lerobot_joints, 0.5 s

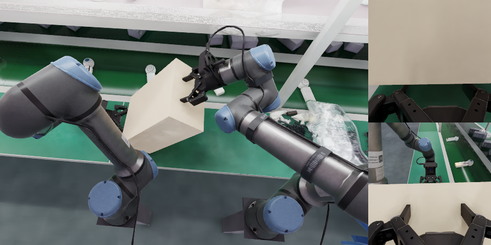R joints -47 -83 -117 -29 125 -35, 379 72 362, 0 78 -63, 100 0 0, 88. L joints -39 -115 -121 -101 53 165, 379 309 66, 1 -95 -31, -100 -1 0, 88. Camera -91 40 1015, 46 2 -89, 8 -100 2
{"right_j1.pos": -47.0, "right_j2.pos": -83.1, "right_j3.pos": -117.3, "right_j4.pos": -29.1, "right_j5.pos": 124.8, "right_j6.pos": -34.8, "right_grip.pos": 100, "left_j1.pos": -39.0, "left_j2.pos": -114.9, "left_j3.pos": -121.3, "left_j4.pos": -101.2, "left_j5.pos": 52.9, "left_j6.pos": 165.2, "left_grip.pos": 100}

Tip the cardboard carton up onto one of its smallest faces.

{"right_j1.pos": -46.1, "right_j2.pos": -83.5, "right_j3.pos": -116.7, "right_j4.pos": -29.3, "right_j5.pos": 124.2, "right_j6.pos": -34.1, "right_grip.pos": 100, "left_j1.pos": -38.9, "left_j2.pos": -115.9, "left_j3.pos": -120.7, "left_j4.pos": -102.4, "left_j5.pos": 52.9, "left_j6.pos": 166.4, "left_grip.pos": 100}
